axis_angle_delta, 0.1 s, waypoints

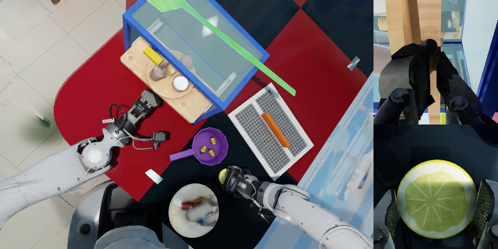R 189 -339 17, 24 48 -85, 89 -46 0, 63. L 466 -62 116, 74 -67 0, 0 0 -100, 0. Camera 297 3 846, 10 -22 -97, -2 -97 22

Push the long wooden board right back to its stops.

right position: 0.0 0.0 0.0; rotation: -0.49 0.79 -0.37 0.7; gripper: 4.8
left position: 0.9 -0.6 0.2; rotation: -0.91 -0.40 0.11 0.5
